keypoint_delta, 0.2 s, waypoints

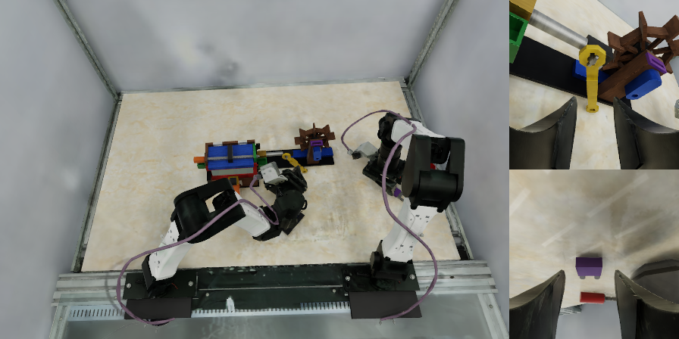R 399 937 482, 12 99 -10, 66 0 75, 51. L 79 876 511, 3 7 100, 80 -60 2, 36. Camera 963, -3 86 51, 100 4 0

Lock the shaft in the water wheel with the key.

R501507499494500501500500508 L500500500496503500504497500
